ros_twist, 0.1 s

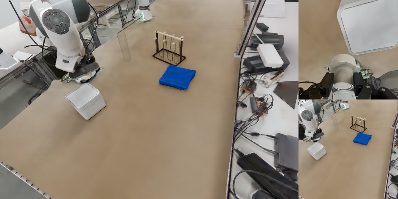R 236 -154 217, -49 30 -82, -52 -85 0, 37. Camera 844 -537 645, -35 55 -76, 90 41 -11

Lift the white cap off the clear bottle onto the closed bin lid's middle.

twist: {linear: {x: 0.009, y: -0.115, z: -0.041}, angular: {x: 0.01, y: -0.02, z: -0.10}}
gripper: {position: 0.000}
